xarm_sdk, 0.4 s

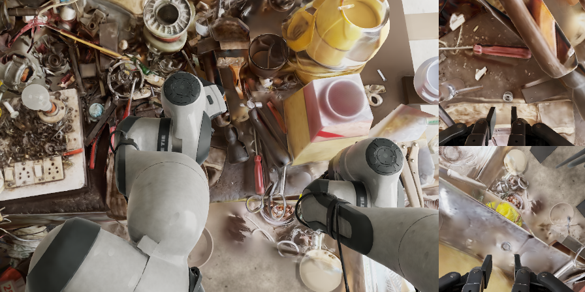R 415 -179 62, 5 5 -100, -73 68 0, 32. L 453 196 68, 2 4 -100, -19 -98 -4, 24. Camera 187 60 1212, 21 4 -98, 20 -98 0
right.set_servo_cartesian([415.1, -179.0, 62.5, -180.0, 3.9, -133.2])
right.set_gripper_position(306)
left.set_servo_cartesian([452.7, 196.3, 68.5, -177.6, -0.4, -10.8])
left.set_gripper_position(225)

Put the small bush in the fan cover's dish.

right.set_servo_cartesian([415.0, -179.1, 62.4, -180.0, 3.9, -133.3])
left.set_servo_cartesian([459.6, 192.3, 66.4, -179.3, 0.0, -11.6])
left.set_gripper_position(231)
